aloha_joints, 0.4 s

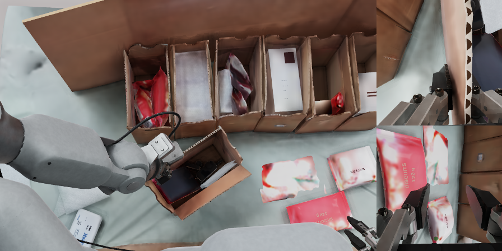R joints -159 60 65 122 -55 32 14, 112 -313 156, 68 40 -61, 65 6 76, 45. L joints 128 57 -52 -129 -101 13 -21, 290 121 124, 14 -22 -97, -86 -50 -1, 5. Camera 97 77 1275, 25 -1 -97, -6 -100 0
[2.234, 0.995, -0.901, -2.258, -1.764, 0.218, -0.359, 0.05, -2.782, 1.050, 1.139, 2.133, -0.953, 0.559, 0.237, 0.45]

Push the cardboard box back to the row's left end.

[2.237, 0.994, -0.901, -2.260, -1.761, 0.214, -0.358, 0.00, -2.782, 1.050, 1.139, 2.133, -0.953, 0.559, 0.237, 0.46]
